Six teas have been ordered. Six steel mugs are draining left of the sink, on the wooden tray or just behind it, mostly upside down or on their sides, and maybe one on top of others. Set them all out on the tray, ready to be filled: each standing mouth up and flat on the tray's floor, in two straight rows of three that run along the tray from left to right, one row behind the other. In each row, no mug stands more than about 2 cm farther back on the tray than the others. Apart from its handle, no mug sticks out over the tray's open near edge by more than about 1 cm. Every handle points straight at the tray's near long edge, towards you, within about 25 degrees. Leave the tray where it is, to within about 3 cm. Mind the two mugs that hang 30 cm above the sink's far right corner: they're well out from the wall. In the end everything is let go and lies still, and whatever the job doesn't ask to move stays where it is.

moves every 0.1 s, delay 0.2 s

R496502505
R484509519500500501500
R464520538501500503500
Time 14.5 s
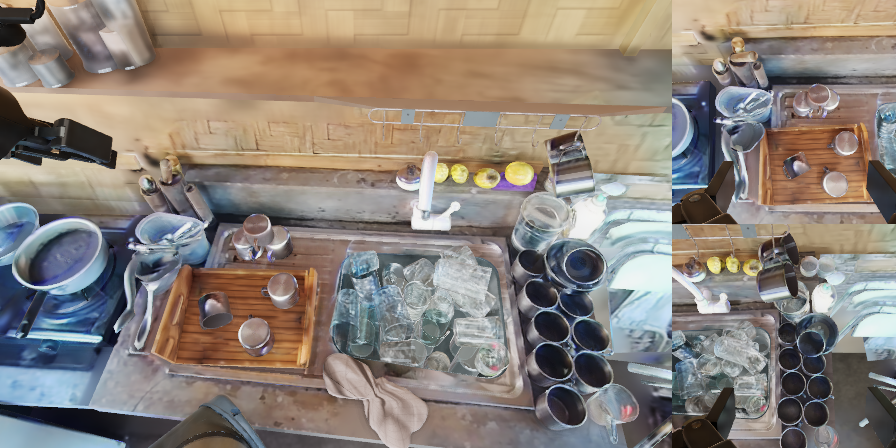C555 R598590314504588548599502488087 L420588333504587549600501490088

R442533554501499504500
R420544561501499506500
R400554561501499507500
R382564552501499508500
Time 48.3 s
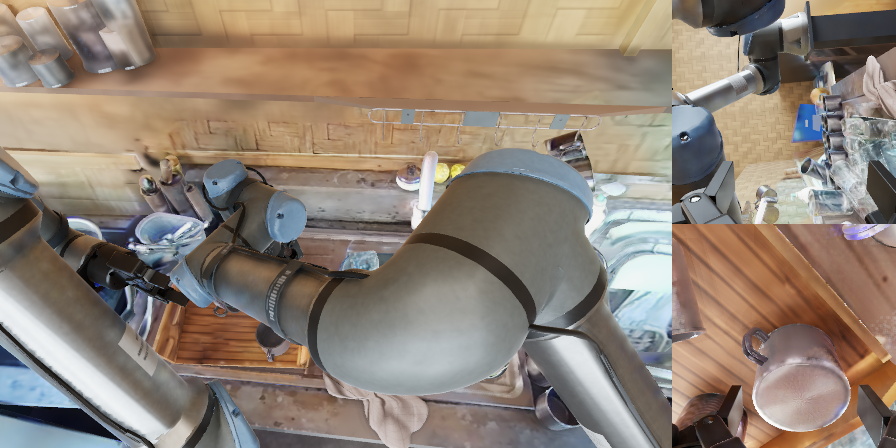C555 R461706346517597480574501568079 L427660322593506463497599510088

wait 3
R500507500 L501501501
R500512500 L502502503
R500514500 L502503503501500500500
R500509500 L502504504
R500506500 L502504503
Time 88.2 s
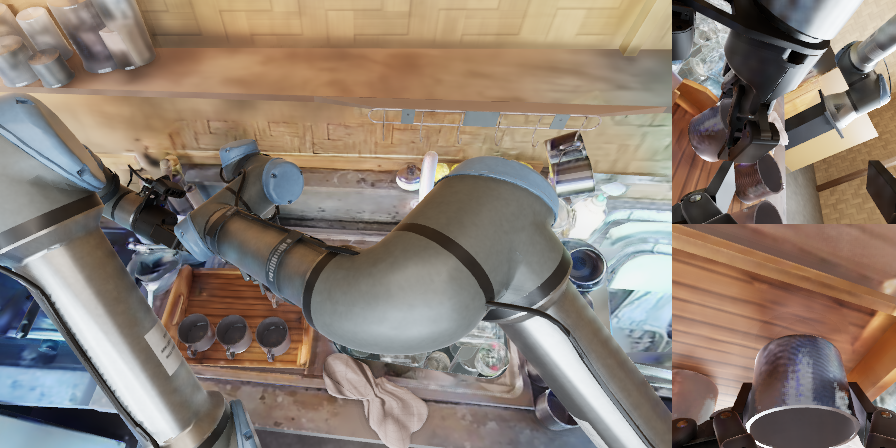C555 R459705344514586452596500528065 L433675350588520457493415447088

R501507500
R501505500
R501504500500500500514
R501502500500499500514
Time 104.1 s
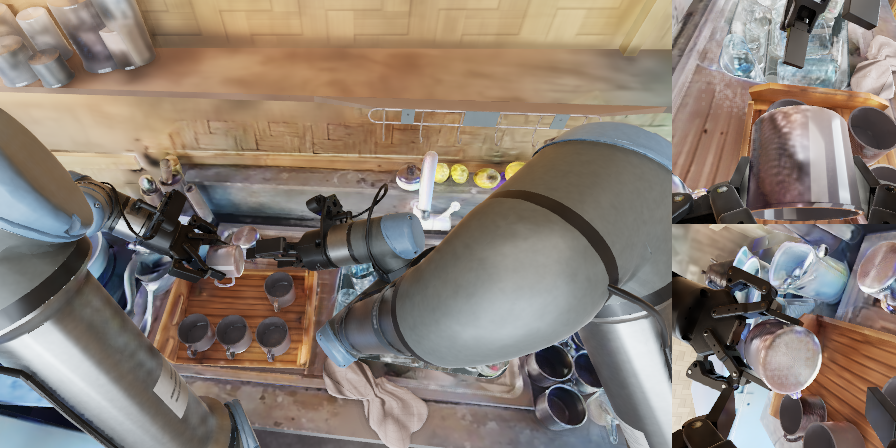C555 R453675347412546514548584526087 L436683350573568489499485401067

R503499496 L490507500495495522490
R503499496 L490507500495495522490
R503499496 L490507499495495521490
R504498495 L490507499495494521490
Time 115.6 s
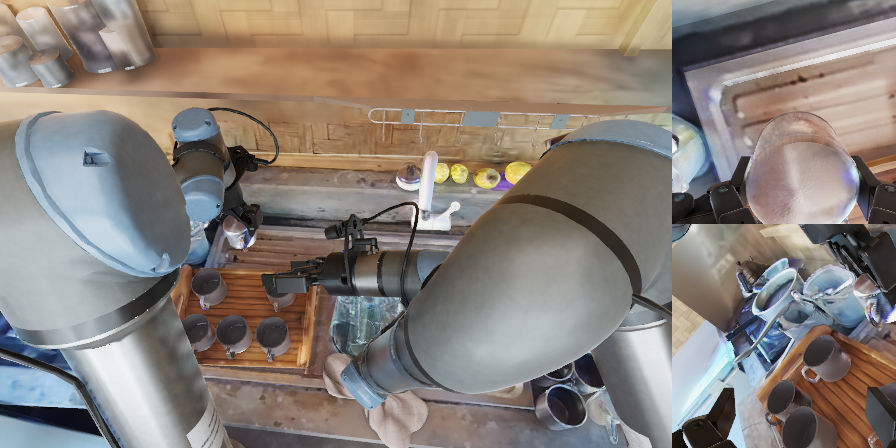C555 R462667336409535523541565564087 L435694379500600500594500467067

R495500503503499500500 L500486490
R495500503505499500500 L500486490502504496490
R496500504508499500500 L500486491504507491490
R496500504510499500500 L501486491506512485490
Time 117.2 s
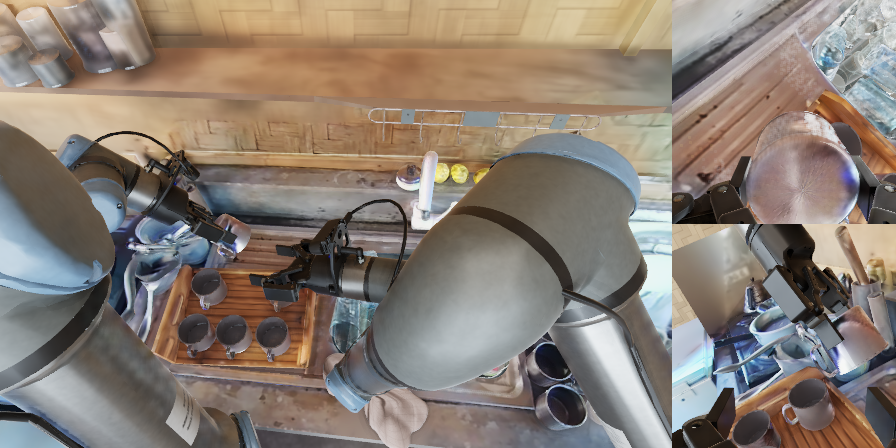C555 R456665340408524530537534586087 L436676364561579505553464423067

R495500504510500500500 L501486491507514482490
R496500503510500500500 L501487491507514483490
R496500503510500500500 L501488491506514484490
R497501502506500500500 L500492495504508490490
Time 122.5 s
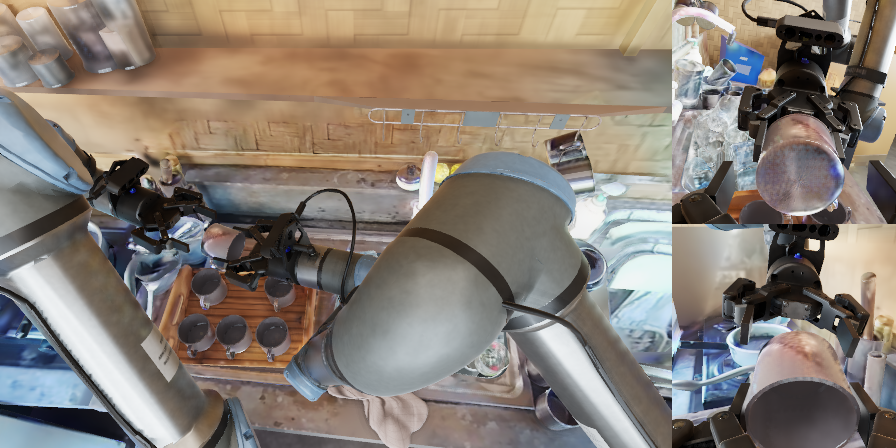C555 R438664349409521536537502593068 L432658352592516464467483407088

R499514500489504483490 L484497502507500516500
R499514500489504483490 L484496500506500516500
R499514500489503483490 L484495499506500516500
R500514500489504482490 L484495499506500516500
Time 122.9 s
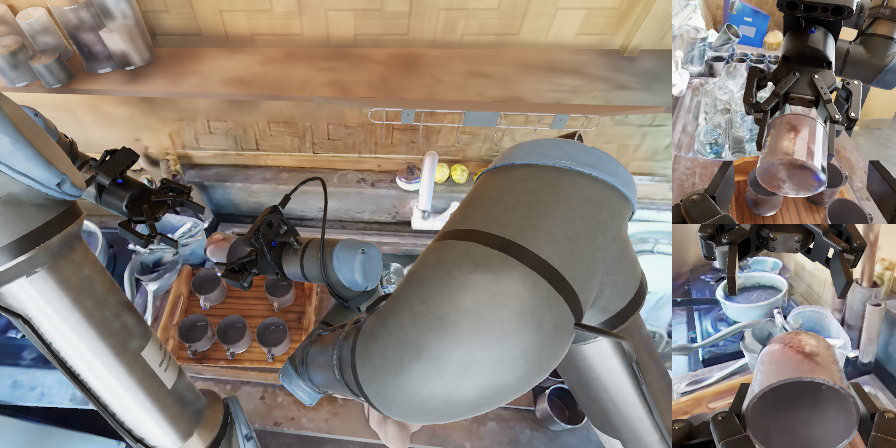C555 R438670349418546535542506590068 L427657354587535466470484406088

R499513501489504482490 L484495499506500516500
R499513500489504482490 L484495499504500510500
R499513501489504483490 L484494499501500504500
R499513500489504483490 L484494499
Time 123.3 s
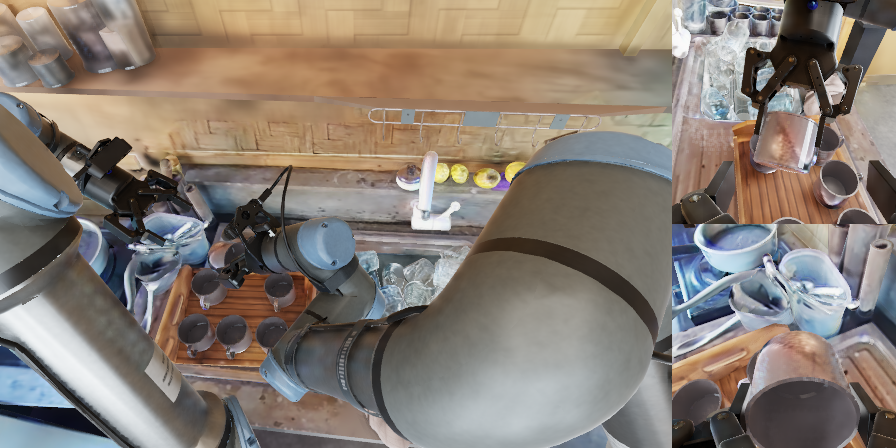C555 R439676348433568530548509587068 L421655354578554470473486405088

R499513501489504482490 L485494499
R499513500489503482490 L485495499
R499513500489504482490 L485495500
R499514500489504483490 L484495500
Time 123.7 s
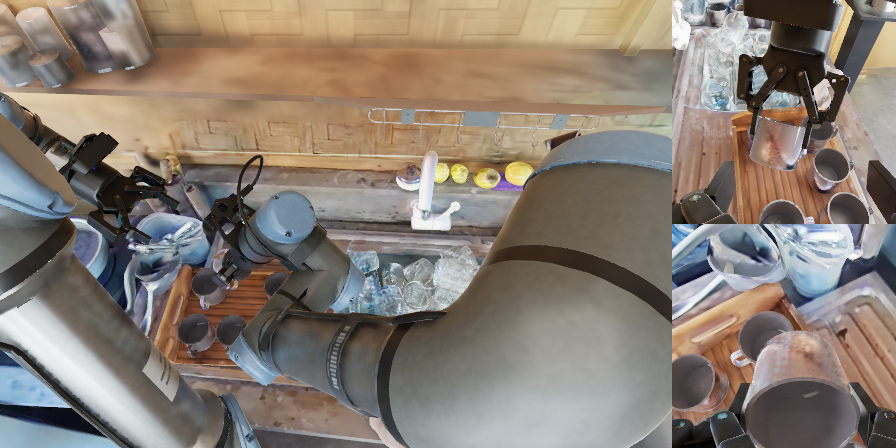C555 R439682348452585521554509584068 L416652353578556470474485405088

R499516500489504482490 L484494499
R499516500489503482490 L484494499
R500515500489504482490 L484494499
R500515500489504482490 L484495499
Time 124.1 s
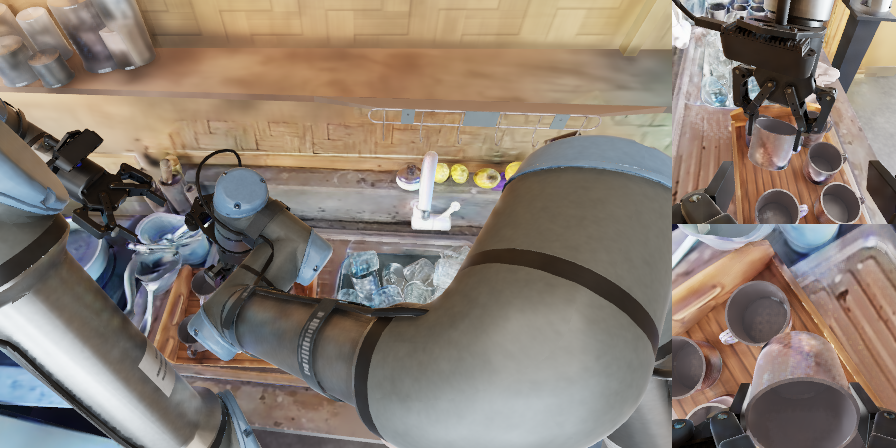C555 R438688347473596510560508580068 L410650353577556470474485405088

R500516500489504482490 L484495499
R500516499489503482490 L490497499
R500516499489504482490 L495500500
R500515500490503484490
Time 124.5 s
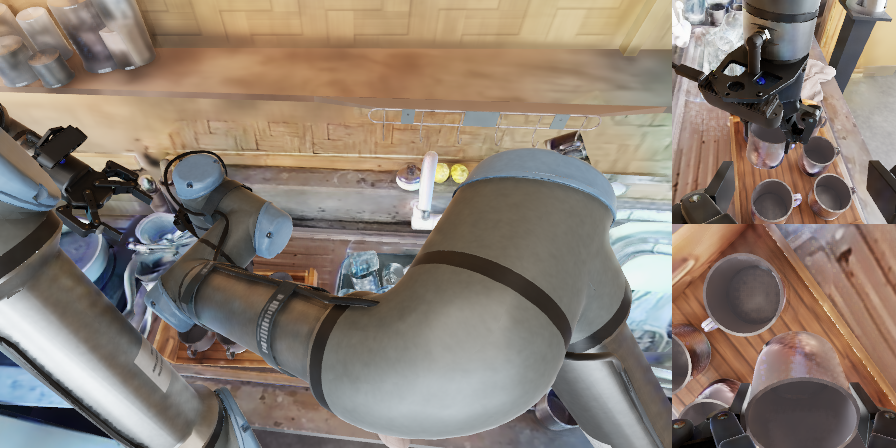C555 R439693347496600497565505576068 L405648353577556470474485405088

R500516501492503487490
R501516500493502489490
R501517500496502494490
R500516501498501497490
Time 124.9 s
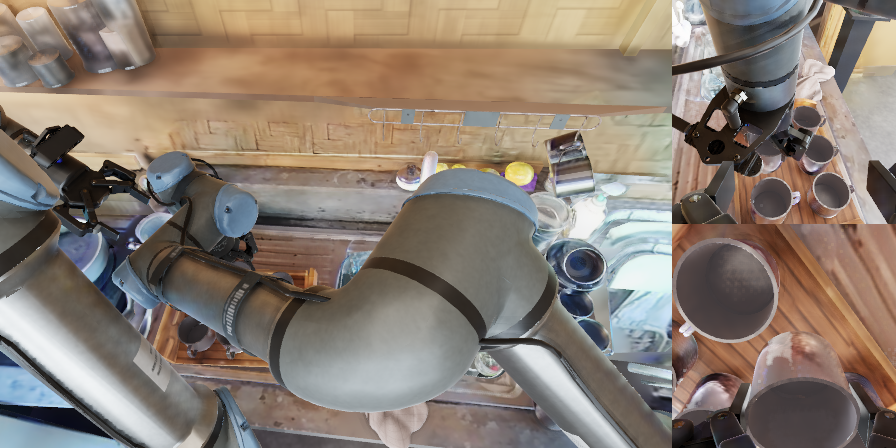C555 R439699347515598484568501573068 L404648353578556470474485405088

R500517501
R500516501
R500513501
R501510501
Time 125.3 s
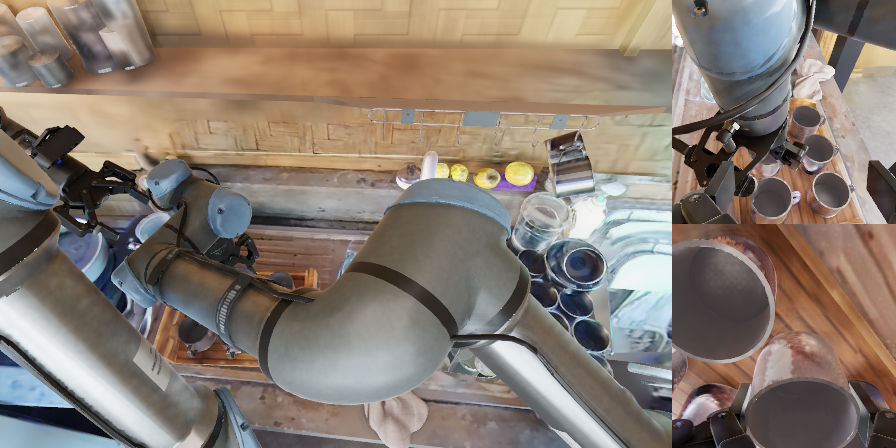C555 R439705347519596482569500572068 L404648353578556470473485405088

R501508501
R501505501501500500514
R501502501501500500511
R501500501500500500511
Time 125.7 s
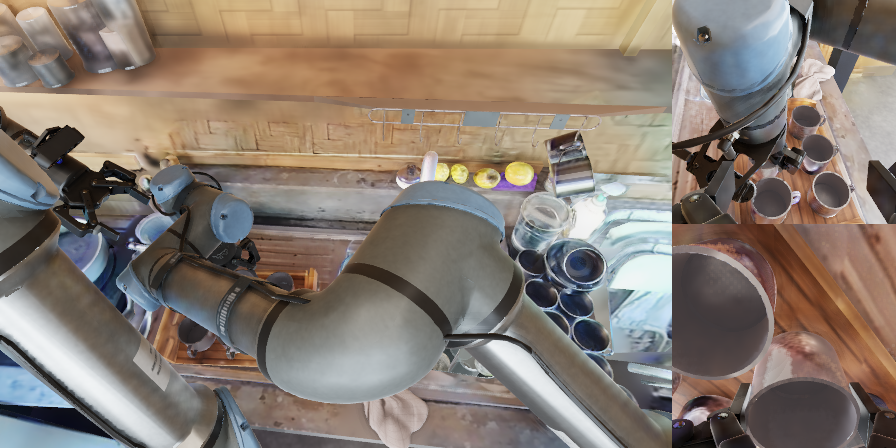C555 R439708347519596482569500572068 L404648353578555470473485405088

R499498501500500500506
R499492501 L495496500
R500488501 L490493500
R500483500 L487490499
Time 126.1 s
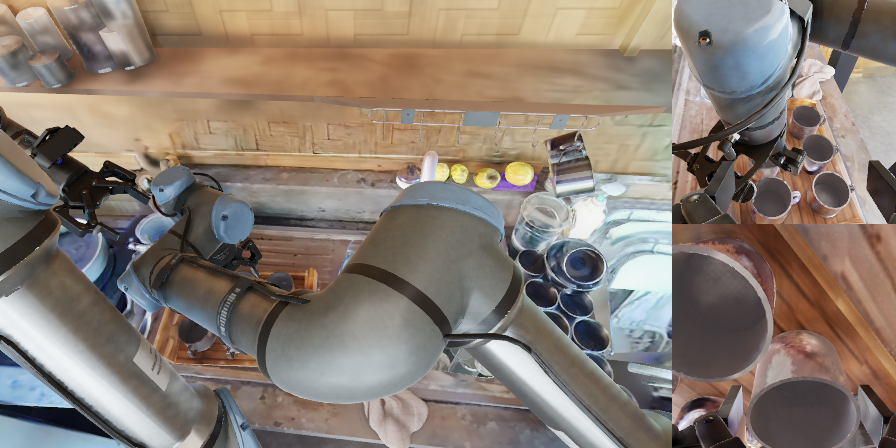C555 R439708347519596482569500573079 L404648353577556470473485405088

R499481501 L487491499
R499481501 L487490499
R499481501 L486490500
R499486500 L490493499
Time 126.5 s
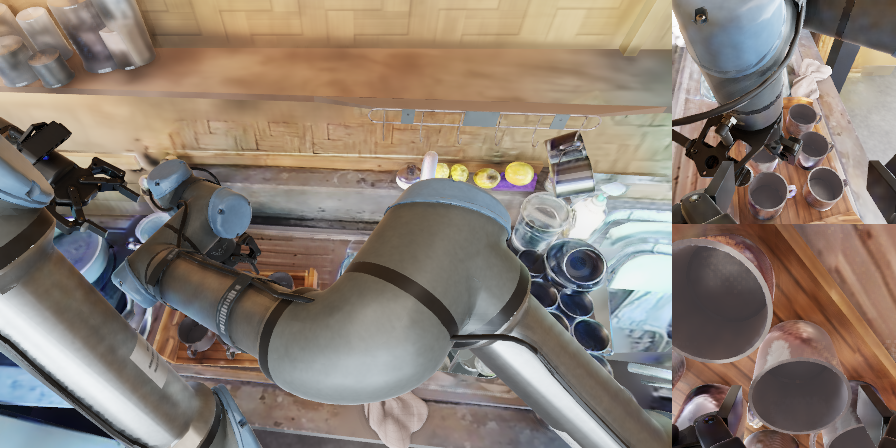C555 R439703347520596482569500573079 L400645353577556470473485405088

R500492500 L495497500
R499496501
R500498501
R500498501
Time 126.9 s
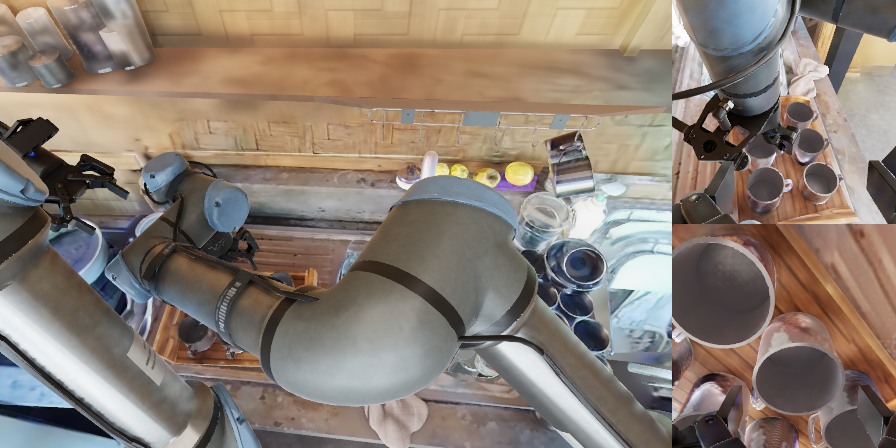C555 R439700347519596482569500572079 L397643353577556470473485405088

hold
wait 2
R505492499
R520475496
R543452489
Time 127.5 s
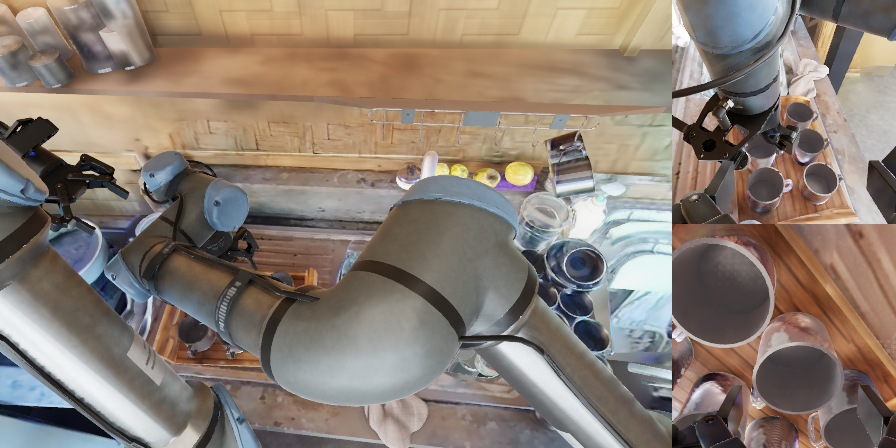C555 R439699347519596482569500572079 L397643353578556470473485405088

R565434482
R582425473
R592428466
R596437460
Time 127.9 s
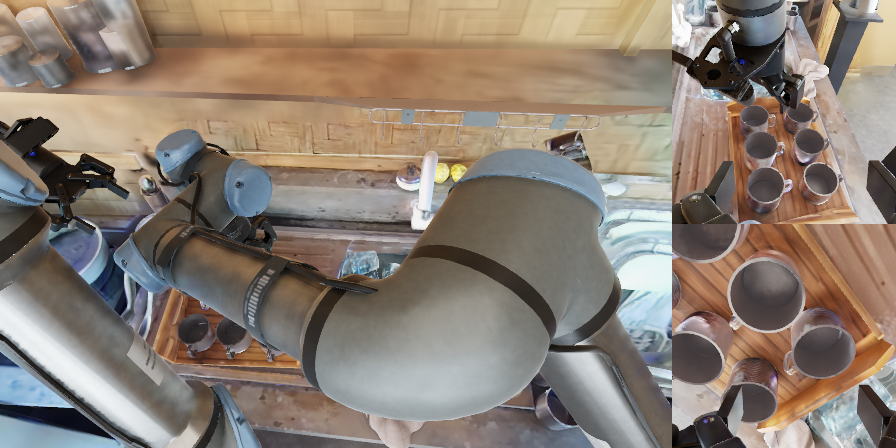C555 R455682342519596482569500572079 L397643353578555470473485405088

R589451459
R573466464
R547481475
R522493489
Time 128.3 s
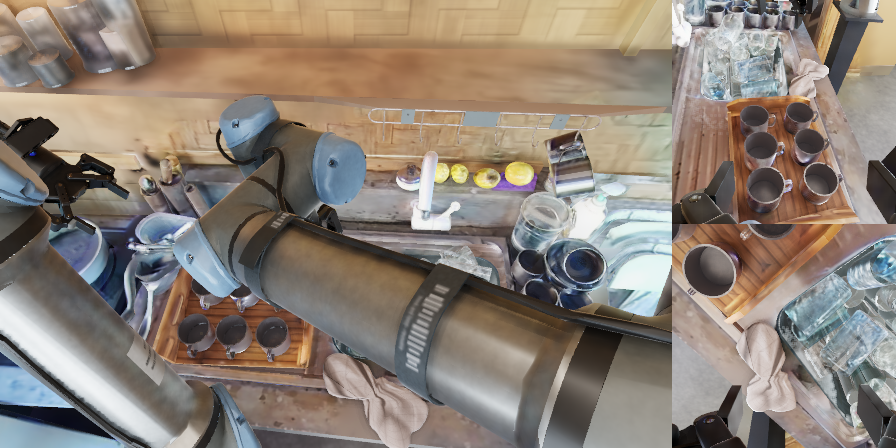C555 R492658327519596482569500572079 L397643353578555470473485405088

R506499497
hold
hold
hold
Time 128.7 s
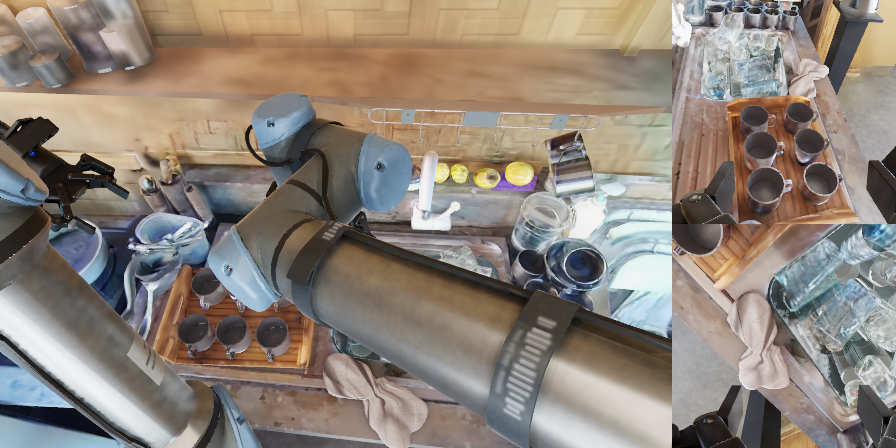C555 R497656324519597482569500572079 L397643353578555470473485405088

hold
hold
hold
hold
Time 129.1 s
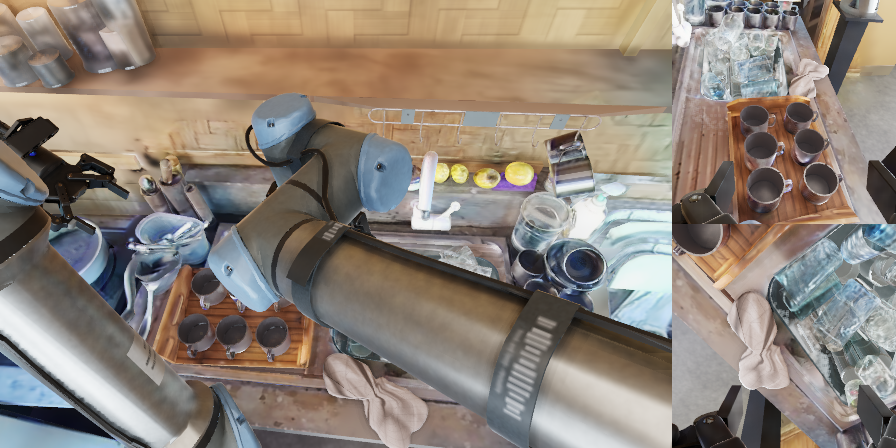C555 R497656324519597482569500572079 L397643353578555470473485405088

hold
hold
hold
hold
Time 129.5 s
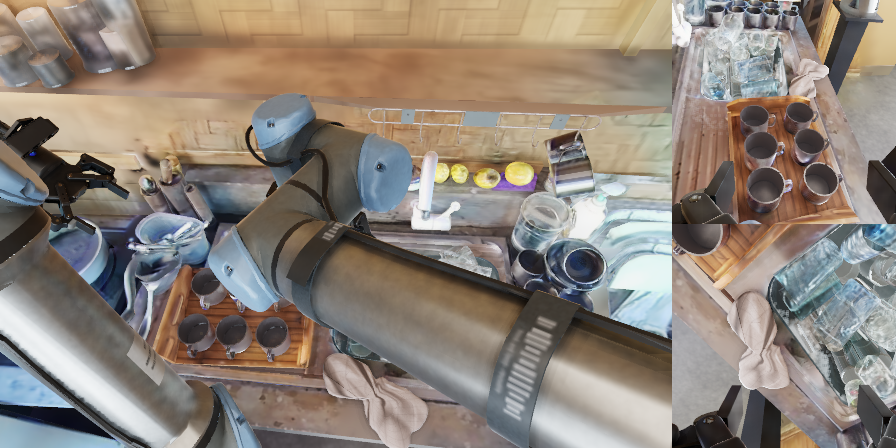C555 R497656324519596482569500572079 L397643353578555470473485405088

hold
hold
hold
hold
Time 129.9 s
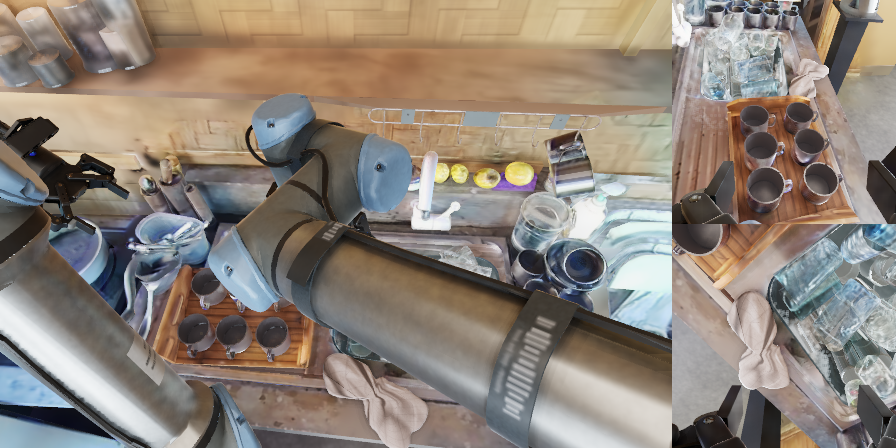C555 R497656324519596482569500572079 L397643353578555470473485405088

done
